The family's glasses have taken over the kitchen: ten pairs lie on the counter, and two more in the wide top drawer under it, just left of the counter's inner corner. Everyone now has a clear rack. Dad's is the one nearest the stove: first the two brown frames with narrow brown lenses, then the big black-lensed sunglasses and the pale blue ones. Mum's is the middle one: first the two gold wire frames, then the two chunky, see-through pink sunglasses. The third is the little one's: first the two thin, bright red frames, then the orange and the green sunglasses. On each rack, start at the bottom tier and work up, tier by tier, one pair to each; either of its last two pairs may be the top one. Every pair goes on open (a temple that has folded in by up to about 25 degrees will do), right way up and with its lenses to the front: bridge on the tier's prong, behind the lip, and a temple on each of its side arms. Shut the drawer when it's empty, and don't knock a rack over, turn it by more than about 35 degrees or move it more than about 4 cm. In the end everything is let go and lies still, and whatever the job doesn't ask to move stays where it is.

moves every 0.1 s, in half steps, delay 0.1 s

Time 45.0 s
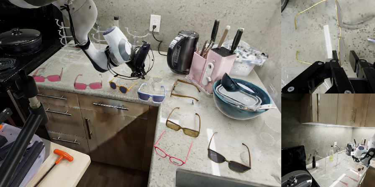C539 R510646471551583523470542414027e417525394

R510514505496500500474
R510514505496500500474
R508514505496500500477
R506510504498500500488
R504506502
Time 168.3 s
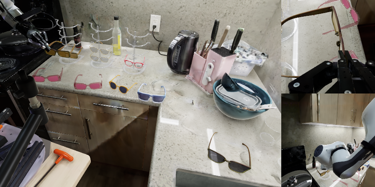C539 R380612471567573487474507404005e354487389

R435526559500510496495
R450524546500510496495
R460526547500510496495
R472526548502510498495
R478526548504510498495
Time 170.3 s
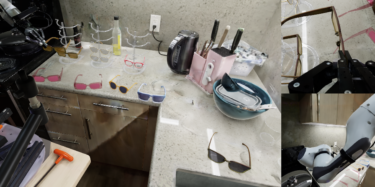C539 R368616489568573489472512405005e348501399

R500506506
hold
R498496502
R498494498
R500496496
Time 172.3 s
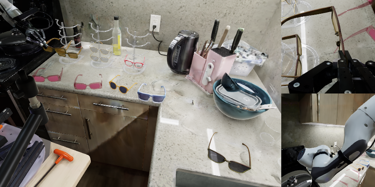C539 R368617490568573488470512405005e348503401

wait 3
R504502522
R513502543
R519504566498500500495
R525508586
R527518592
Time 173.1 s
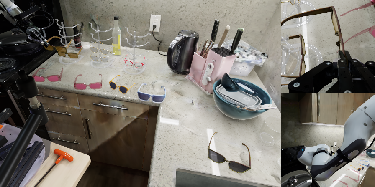C539 R369616494567573489471512405005e349505401

R523528592496504500495
R517528586
R512526579
R508520573500502500495
R507516567502502498495
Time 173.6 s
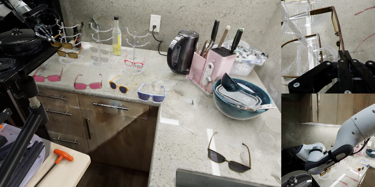C539 R373616507567573488470512405005e350517407

R507516559506502496495
R506516553508502495495
R507520541512502495495
R505522533517502493495
R506520529519502493495
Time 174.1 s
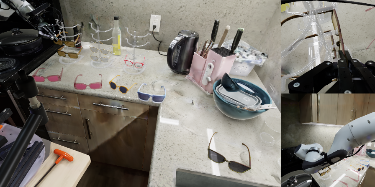C539 R374617515568573491470517406005e350525410

R504518528519500493495
R504516522515500493495
R507514517511498493495
R507512513507498493495
R507510511507498493495
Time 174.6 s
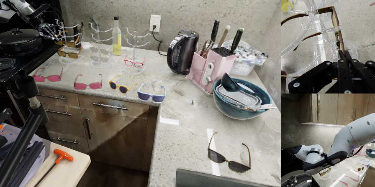C539 R374618517568573495468523408005e350526410

R507516511506498495495
R505522510508498495495
R505528508508498497495
R505526508508498497495
R505524506510498497495
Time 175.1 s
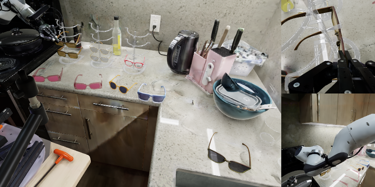C539 R374621517569573497469526409005e349526410

R505522506510500495495
R504516504508500495495
R502510504506500496495
R502504506
R504502506
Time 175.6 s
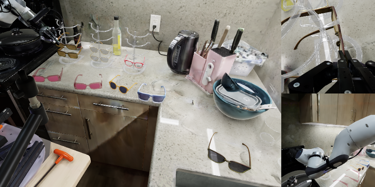C539 R374623518569572500469529410005e349526410

R504502506
R504502504
R504502504
hold
hold
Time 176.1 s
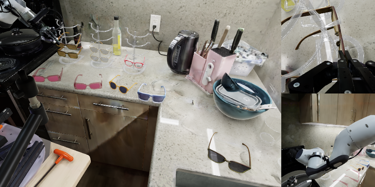C539 R375623518570572501469531410005e349526410

hold
hold
R500502500500500500514
R500502500500500500512
R500502500500500500512
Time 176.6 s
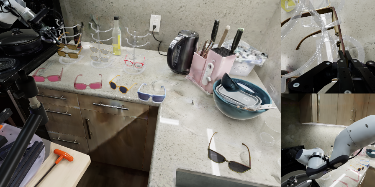C539 R375623518570572501469531410011e349526410

hold
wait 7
R490492501
R480482500
R467470487
R458460476
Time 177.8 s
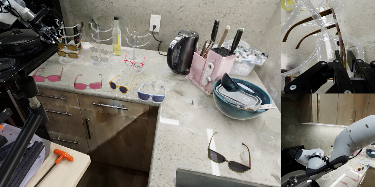C539 R373624518570572502470531410018e348525410

R458454446498502500512
R464452419496502500512
R496458397494504500509
R525464388494504502500
R536472403494504504500
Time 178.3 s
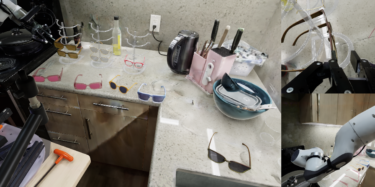C539 R367619511570571502470532410030e345517406

R556478408496504504500
R565482413496504506500
R573486414496502506500
R556488432496502506500
R556486434496502506500
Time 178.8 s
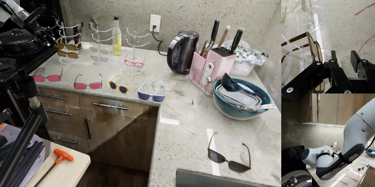C539 R378618498570571498468529410030e349505401

R556486432
R564486429498502504500
R551486440
R555486438498502504500
R557486436498502506500
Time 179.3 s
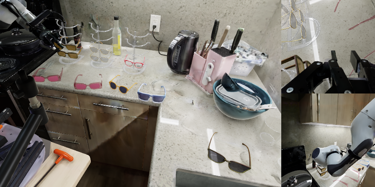C539 R389619489570572495466527410030e354497398

R566488431498502506500
R553486444
R555486442498502504500
R557486438
R564486433498502504500
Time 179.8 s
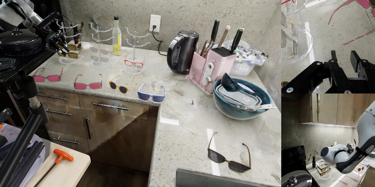C539 R401619479569572492464525410030e358492395

R551486446
R555486444498502506500
R557486442498502506500
R565486437498502506500
R550486448
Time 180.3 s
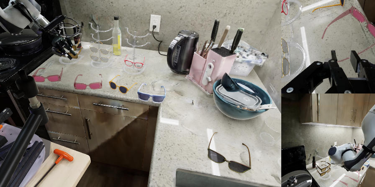C539 R412620470568572490462523411030e362488392

R555486446498500504500
R557484444498500504500
R563486439496500504500
R550486450
R554486448498500506500
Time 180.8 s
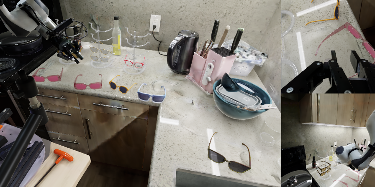C539 R424620460568572487460521411030e367485389

R556486448498500506500
R565486441496500506500
R552486452496500506500
R554486450496498506500
R558486451496498504500
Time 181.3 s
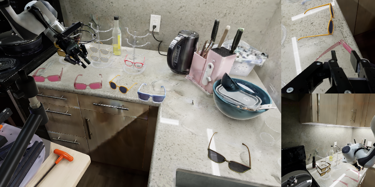C539 R436621451566573484457520412030e371483387

R565486443496498504500
R552486454
R554486452498500506500
R558486451498500506500
R567486443496500506500
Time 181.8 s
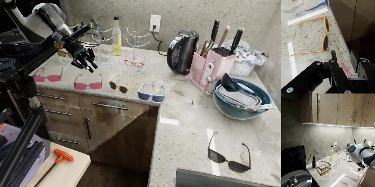C539 R447621442566573481456518412030e376482385

R554486454496498504500
R556486452496498504500
R558486453498498504500
R566486447496500506500
R554486456
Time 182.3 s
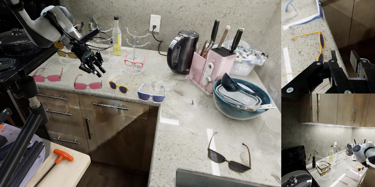C539 R458621432565573479454515413030e380482384

R558488455
R560488455498498504500
R568490447496498504500
R554490458
R558492457496500504500
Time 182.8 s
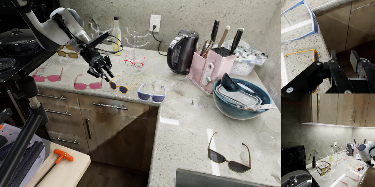C539 R470621423564573476452513413030e385482382

R562494455
R572496450496500504500
R562498459
R566500457
R572502460496498502500
